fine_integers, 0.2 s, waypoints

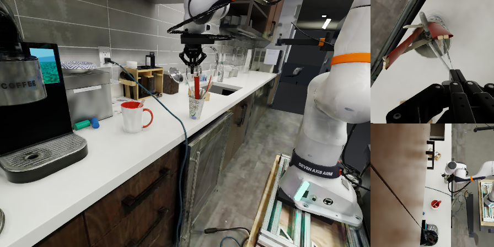R 551 -146 444, 6 -24 -97, 80 59 -9, 2. Camera 91 629 554, 47 -78 -40, -83 -55 9
55066,-14594,44382,13209,26557,-2769,235

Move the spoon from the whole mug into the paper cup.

55791,-15128,42119,13448,26474,-3188,0
